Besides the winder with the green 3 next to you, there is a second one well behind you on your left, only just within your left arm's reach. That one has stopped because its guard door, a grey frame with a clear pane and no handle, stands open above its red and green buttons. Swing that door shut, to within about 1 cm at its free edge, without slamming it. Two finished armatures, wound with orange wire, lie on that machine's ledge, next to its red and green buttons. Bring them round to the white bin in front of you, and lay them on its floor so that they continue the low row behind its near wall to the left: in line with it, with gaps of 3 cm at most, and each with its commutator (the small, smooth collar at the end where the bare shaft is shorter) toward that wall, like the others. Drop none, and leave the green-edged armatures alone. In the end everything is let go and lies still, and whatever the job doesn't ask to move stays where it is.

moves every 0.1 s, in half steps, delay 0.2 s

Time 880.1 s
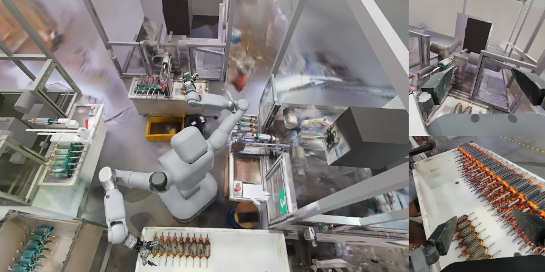C559 R442840243571559462453501412089e353803356 L471762554485503599596478516088e570781479

L503536512488502499500
L504530511490502500500
L502524507491500498500
L502518507493500500500
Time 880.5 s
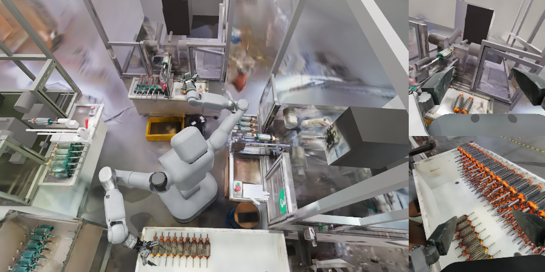C559 R442840243571559462453501412089e353803356 L472769556486512598596479516088e571781479

L502516507
L504512505496502499500e504488495
L502514504e504484495
L502504504497500500500
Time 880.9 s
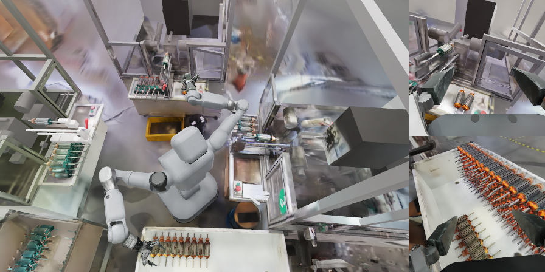C559 R442840243571559462453501412089e353803356 L472773557486516598596479517088e571781479

L500508503
L502506504497500500500
L503506502
L503504502
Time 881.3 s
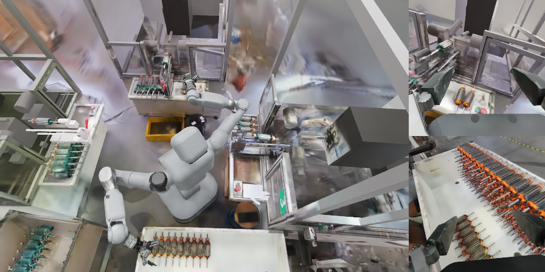C559 R442840243571559462453501412089e353803356 L472775558486518597596480518088e571779478

hold
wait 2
R501504508501498498500 L507506510498504499460
R502508517503496500500 L511512519497506500460
R500512523503494500500e495458509 L512514524497506500460
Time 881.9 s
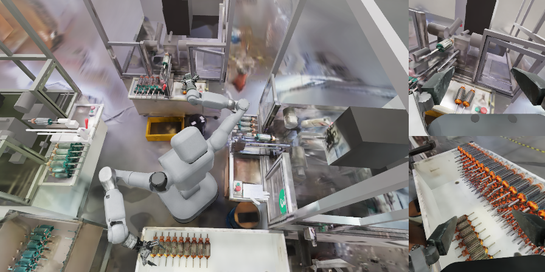C559 R442840243571559463453501412089e353802356 L473775559486519597596480518084e571779478

R501510518e494448508 L507510518500504500460
R496514515503498502500 L508510516499504502460
R498510516504496501500 L508514519497506500462
R501506518 L512514524497506500477
